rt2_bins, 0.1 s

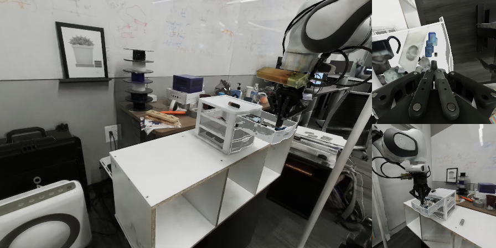R 506 -71 159, 0 1 -100, -98 18 0, 0. Camera 272 529 359, 71 -60 -38, -62 -78 8

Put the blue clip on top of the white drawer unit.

0 128 128 126 128 128 128 254
